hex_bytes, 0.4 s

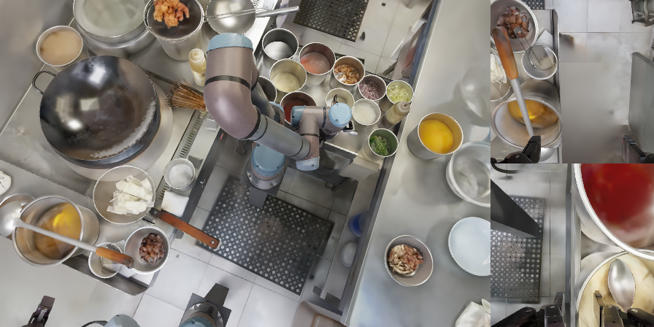R 320 1296 447, 3 100 7, 38 -8 92, 36. L -528 895 -177, -43 88 19, -38 1 -92, 88. Camera 1338, 0 97 25, 100 0 0

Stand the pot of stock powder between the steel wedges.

800800800800800800A25800800800800800800000
